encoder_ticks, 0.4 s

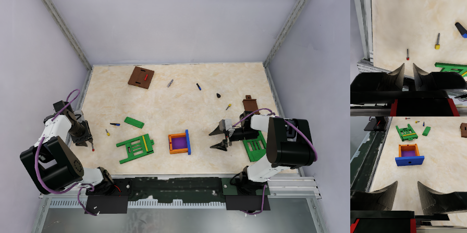R joints -5 92 36 -49 -72 -106, 200 -170 64, 0 96 -29, 100 0 0, 59. L joints 29 81 49 -47 -2 5, 197 425 59, 14 12 -98, 43 -90 -4, 24. Camera -108 -19 862, 48 3 -88, 0 -100 -3
1993,3094,2463,1492,1230,838,59,2376,2965,2610,1510,2025,2099,24

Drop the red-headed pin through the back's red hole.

1993,3094,2463,1492,1230,838,60,2404,3014,2611,1560,2054,2140,24
